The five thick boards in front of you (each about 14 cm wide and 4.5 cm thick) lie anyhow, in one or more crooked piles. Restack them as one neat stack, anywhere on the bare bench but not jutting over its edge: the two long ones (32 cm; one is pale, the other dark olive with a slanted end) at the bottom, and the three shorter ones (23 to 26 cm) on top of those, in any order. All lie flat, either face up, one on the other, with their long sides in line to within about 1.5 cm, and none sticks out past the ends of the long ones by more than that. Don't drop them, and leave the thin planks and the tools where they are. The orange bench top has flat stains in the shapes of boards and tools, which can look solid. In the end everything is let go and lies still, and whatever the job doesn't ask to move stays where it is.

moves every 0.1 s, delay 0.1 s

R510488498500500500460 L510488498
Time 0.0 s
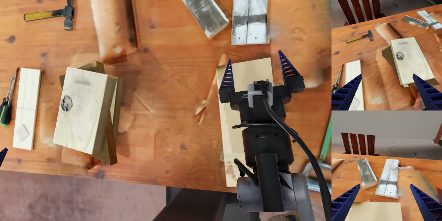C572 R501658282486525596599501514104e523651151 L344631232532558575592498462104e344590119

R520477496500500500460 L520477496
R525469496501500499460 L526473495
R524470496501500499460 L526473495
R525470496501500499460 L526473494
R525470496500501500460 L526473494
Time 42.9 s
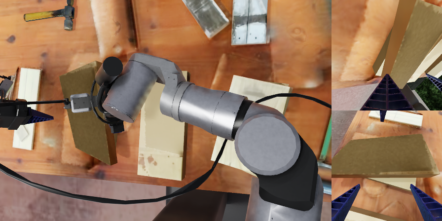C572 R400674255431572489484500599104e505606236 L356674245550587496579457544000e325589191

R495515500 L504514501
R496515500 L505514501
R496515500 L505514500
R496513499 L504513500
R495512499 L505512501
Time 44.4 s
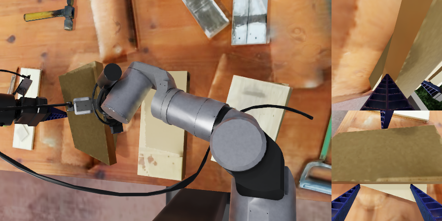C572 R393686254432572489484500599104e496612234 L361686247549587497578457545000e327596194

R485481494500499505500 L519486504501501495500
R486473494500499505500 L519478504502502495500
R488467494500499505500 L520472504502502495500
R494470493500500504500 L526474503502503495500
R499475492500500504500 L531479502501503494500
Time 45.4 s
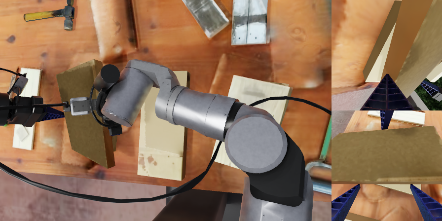C572 R397677253432572489485500599104e502607235 L365678247551586496578456544000e326592193

R486488494500499505500 L519492503502502495500
R486488494500499504500e497496501 L519492503501502495500
R486488494500498504500e496495501 L518492502501502495500
R486487495500499505500 L518492503501501495500
R486487495500499505500 L518492504502501495500
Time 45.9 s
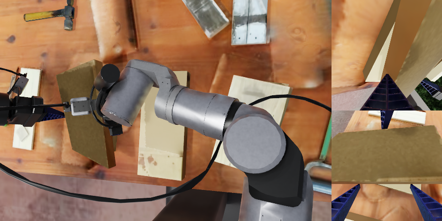C572 R397678253432572489485500599104e502607236 L365678247551586495579456543000e326592193

R486487494500499505500 L518492503502501495500
R486487494500499504500 L518492503501501495500
R486487494500499504500 L518491503501502495500
R486488494500499504500 L518492503501502495500
R485488494500499505500 L517492503501501495500
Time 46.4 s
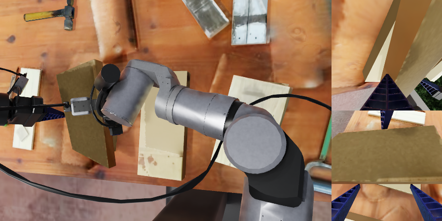C572 R397678253432572489485500599104e502606236 L365678247551586496578456543000e326592193

R485487494500499505500 L517492503501501496500
R491487494500500505500 L523492503501502495500
R497486493500501505500 L529492502502503494500
R501488491500500504500 L533492501501503493500
R501488491500500504500 L533492500500503493500
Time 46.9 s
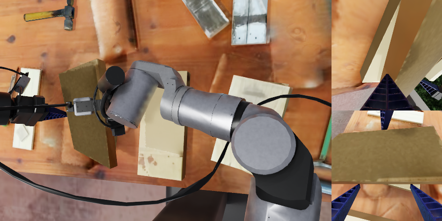C572 R400677253431572490486500599104e506606236 L368677247552585496578455543000e326593193

R501488492500500504500 L532492500501504494500
R501489492500500504500 L532492500501504494500
R501489492500501504500 L532492499501504494500
R499489492500500504500 L530492499501503494500
R499488492500500505500 L530492499501503494500
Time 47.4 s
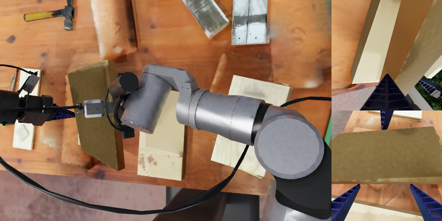C572 R407677252431572492489500599104e513604235 L375677247554584494578452541000e327594195

R500488492500500505500 L531492499500503494500
R501489492500500504500 L532492499500504494500
R500489492500501504500 L532492499501504494500
R501489492501501504500 L532492499501504494500
R501489493501500505500 L532492498501504493500
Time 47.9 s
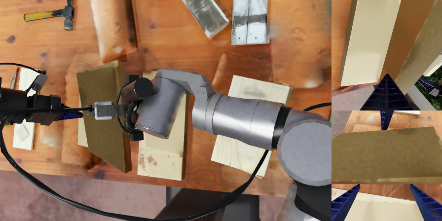C572 R414677251431572494492500600104e520603234 L382677247557582492577450540000e328596196

R501488493500500505500 L531492498500504493500
R499488493500500504500 L529492498500503494500
R498488494500500504500 L529492498500503494500
R499488494501500505500 L530492498501503494500
R501489493501500505500 L531492498501503494500
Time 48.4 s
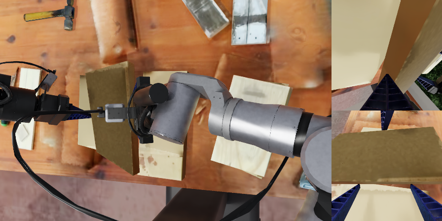C572 R421677250431572496494500600104e527602232 L389677246559580490576448538000e329599198

R501489493500500504500 L531491497500504494500
R501489493500501504500 L531491498500504494500
R501488494500501504500 L531491498500503494500
R500488494501500505500 L531491497500503494500
R499489494501500505500 L529491497501503494500
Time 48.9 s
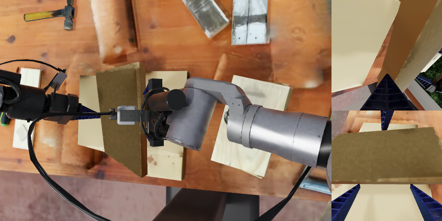C572 R429677249431572498497500600104e534600229 L396677246562578488576446536000e330601201

R499489494501500504500 L529491497501504494500
R500489494501500504500 L530491497500504494500
R501489494501500505500 L530491496500503494500
R500488495501500505500 L530491497500503494500
R500489495500500504500 L530491497500503494500
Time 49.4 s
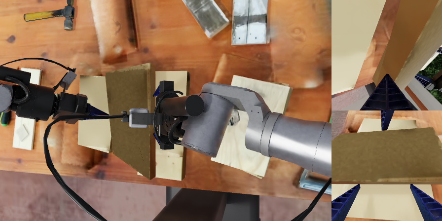C572 R435677248431572500499500600104e539599226 L403677246563576486575444535000e332603203

R500489495501500504500 L530490497500503494500
R501488494501501504500 L530490496500503494500
R499488495501501505500 L528490497500503494500
R499489495501500505500 L528491496500504494500
R500490496501500504500 L529492496500503494500
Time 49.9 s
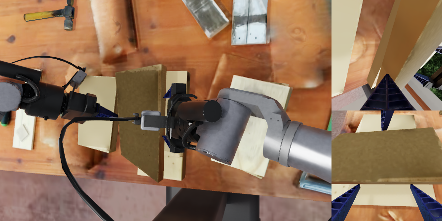C572 R443677246431573502502500600104e546597221 L411677245565574483574441532000e335606206

R499490496501500504500 L528492497500503495500
R499489497501500505500 L528492497500503495500
R500489496501501505500 L529491497500503494500
R500489496501501505500 L528492497499502494500
R496488498502500505500 L524492498499501494500
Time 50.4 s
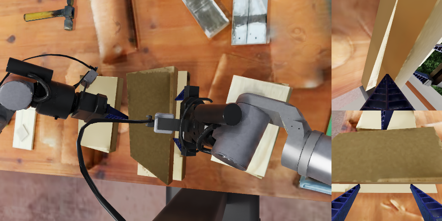C572 R451678245432573503505501600104e551595217 L418677245567572480574440530000e338609208

R492491499502500504500 L521494499500501495500
R491493499502500504500 L520497499500502495500
R490497499501500505500 L519501498500502495500
R488500499501499505500 L517503498500501496500
R486500500501499505500 L515502499500500496500
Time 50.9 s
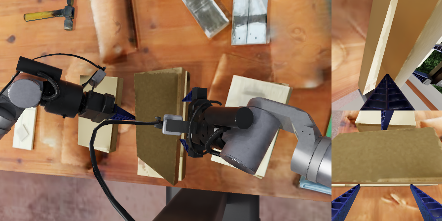C572 R454681244432573504506500600104e553596215 L422680245568571479573438529000e340612210

R485498500501499505500 L515501499500500496500
R484496500502499505500 L514499499500500496500
R484494500502499505500 L514497499500501496500
R486495499500499504500 L513496498500501496500
R488497498500500503500 L512498498500500497500
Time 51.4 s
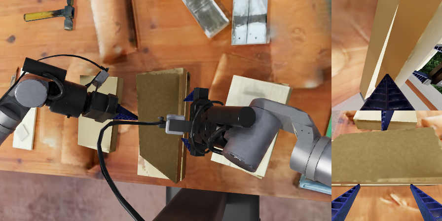C572 R454684244431572504506500600104e552598215 L421684245567571479574439529000e341614210

R500500500500500500500 L500500500500500500500
R500500500 L500500500
R496496502 L507495501
R496496501 L504495501
R496497501 L504496501
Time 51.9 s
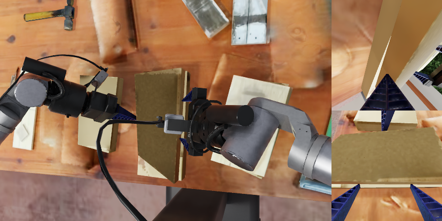C572 R453684244431572504506500600104e552598215 L421684245566572479574440530000e341614210

R496497500 L504497500
R496497500 L504497500
R500497500 L500496500
R504496500 L496496500
R508492500 L492492499
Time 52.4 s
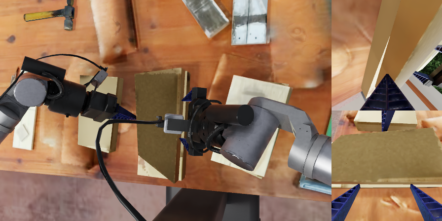C572 R453683245431572504506500600104e552597215 L420684245567571479574440529000e341613210

R510489499 L489490499
R508481499 L492481498
R506474499 L495474498
R502470500 L497469499
R501470500 L499469498
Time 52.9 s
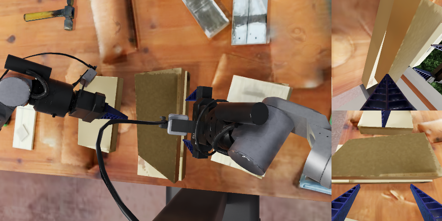C572 R457674244430572504506500600104e555592212 L416675245567571479574440530000e337608209

R484471501 L485471499
R468473503 L469473501
R460472502 L462474503
R462473503 L461476505
R462473503 L461475505
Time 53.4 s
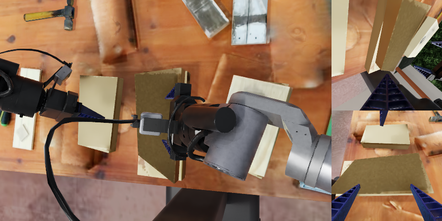C572 R446660245430572504506501600104e550587217 L405660245567571478574439529000e333599205

R462473503 L460475505
R462473505 L460475505
R462473505 L461475506
R478483504 L477485505
R494494502 L493495503
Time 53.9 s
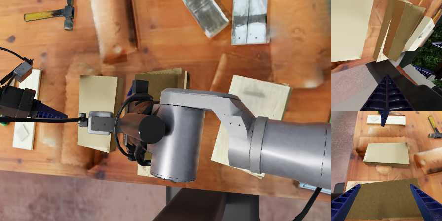C572 R428649246430572503506501600104e538583228 L387649246567571478574439529000e330592202

hold
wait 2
L496505502502500500500e499501498
L488518507506500501500e498505496
L476536512511501504500e498510494
L467549513514503506500e497515493
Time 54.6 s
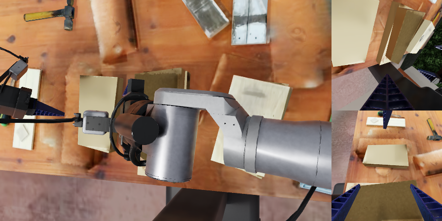C572 R426647246430571504505500600104e536582228 L382653249566573483575438524000e329593200

L459556510515504507500e497518491
L454558506514505509500e497518489
L455553501512505509500e498516489
L463541498509505508500e498512491
L475526496505503505500e499508494
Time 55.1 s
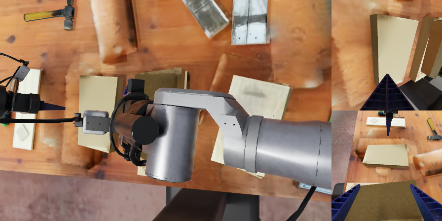C572 R426647246430571504505500600104e536582228 L361680252553585497585447500000e328600196

L490510498e500504498
L497503499
hold
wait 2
R497504502500501499500e496501503
R489514505498501497500e484506510
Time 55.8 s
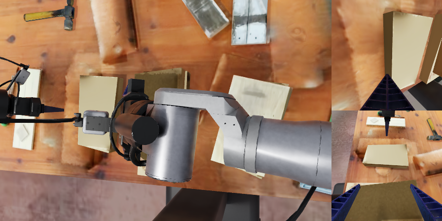C572 R426647246430572504506500600104e535583229 L357684251550586499586450497000e328602194

R479528508497501495500e468513517
R471541511497503492500e455519521
R467550508497503490500e445522520
R465553505498502489500e439522515
R468552502500502488500e439521508
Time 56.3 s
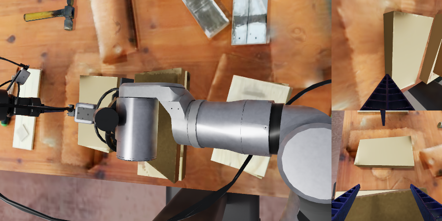C572 R413666249440580502509504600104e516590236 L357684251550586499586450497000e328602194

R472546499501502489500e445519503
R479535498502501491500e456514499
R488521500502501494500e473508498
R495507501e490503499
R499501502
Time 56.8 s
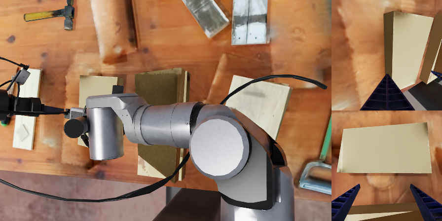C572 R402684247453588505511500599104e494598237 L357684251550586499586450497000e328602194

hold
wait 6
R498506500 L502505500
R497511500 L504511500
R498515500 L505514499
R498515501 L505515498
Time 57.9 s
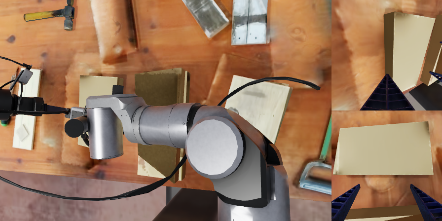C572 R401687248453588506512500599104e492600237 L358687252550586499586450497000e328603194

R497515501 L505514498
R497514501 L505514498
R498513500 L504513499
R497513500 L506512498
R496513501 L507512499
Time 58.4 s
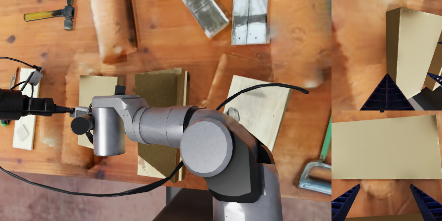C572 R399693248453588506512500599104e489604235 L360694251550586499586450497000e329607195

R498508501 L506508498
R497504501 L507504498
R494503501 L509502499
R492500499500500502500 L513500497
R491496499 L515498497499502498500
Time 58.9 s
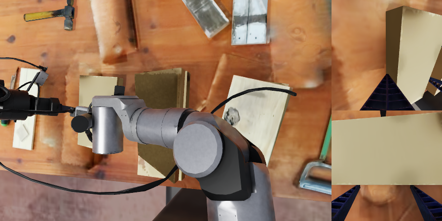C572 R397696248454588506512500599104e486606234 L362697252550587500587450498000e330609195

R490494498500499503500 L514497497499502497500
R487492498500499504500 L516496498499502496500
R487488498500499504500 L516493498500502496500
R487485498500499504500 L516490498500502496500
R488477498500499504500 L516482498500502496500
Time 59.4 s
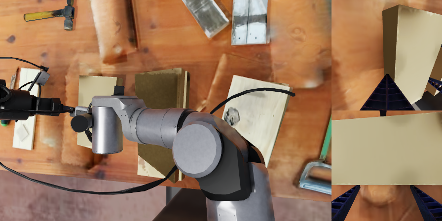C572 R397696248454588506512500599104e486606234 L363696251549587500587451498000e330608195

R489472498500499504500 L516475498499502496500
R494466497500499504500 L521469497499502495500
R500462497500499504500 L527466496500502495500
R512455495501499504500 L538458494500502493500
R522449493501499504500 L547453491500503492500
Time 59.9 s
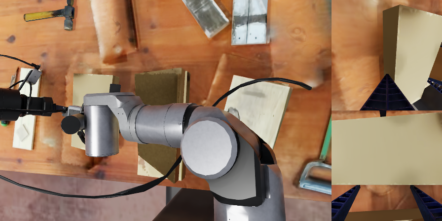C572 R399686248453588505511500599104e490600236 L366686251551586500586449499000e328603194

R526450493501498503500 L551454489500503492500
R526453492501498503500 L550457488500503492500
R510470494501498504500 L534473490500503494500
R494485497501498504500 L519488493500503496500
R489492498500499504500 L513495495499502497500
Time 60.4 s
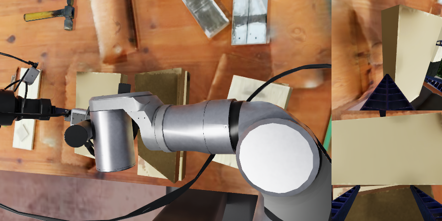C572 R415668247453588506511500599104e508588238 L382668249557582500582443499000e326594191

R489492498500499504500 L513495495499502497500
R489492499500499504500 L513495496499502497500
R489491499500499504500 L513495496500502497500
R489491499501499504500 L513495496500501497500
R489491499501499504500 L513495496500501497500
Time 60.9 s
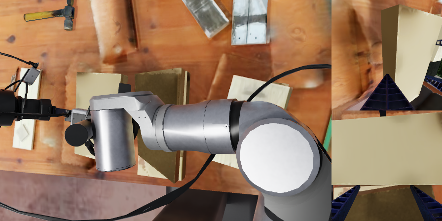C572 R415668246453588505511500599104e508588238 L382668249557582500582443499000e326594191

R489491498500499504500 L513495495499502497500
R488491499500499504500 L513495495499502497500
R489492499501499503500 L513495496500502497500
R489492499501499504500 L513495497500502496500
R488492499501499504500 L513495496500502496500
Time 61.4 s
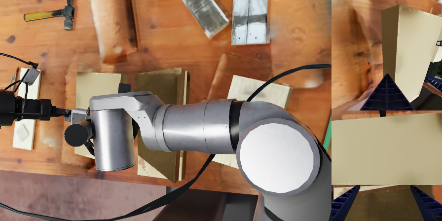C572 R415668246453588505511500599104e508588238 L382668249557582500582443499000e325594191

R488492499500499504500 L513495496499502497500
R488492499500499504500 L513495496499502497500
R489491499501499504500 L513495496499502497500
R488491499501499504500 L513495496499501496500
R488491499501499504500 L513495496499501496500
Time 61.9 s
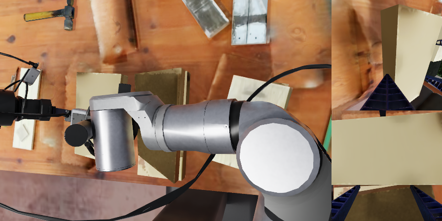C572 R415668246453588505511500599104e508588238 L382668249557582500582443498000e326594191

R488492499501499504500 L513495496499501496500
R488492499501499504500 L513495496500501496500
R488491499501499504500 L513495496500501496500
R488491499500499504500 L512495496499502497500
R488491499500499504500 L513494496499502497500
R488491499501499504500 L513495497500502497500
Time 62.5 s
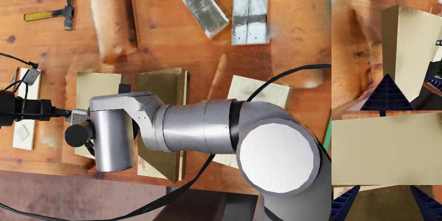C572 R415668246453588505511500599104e508588238 L382668249557582500582443499000e325594191

R488491499501499504500 L512495496500502497500
R488491499501499504500 L512495496499502497500
R488491499501499504500 L512495496499502497500
R488491499500499504500 L513496496499501497500
R488491499500499504500 L513496496499501496500
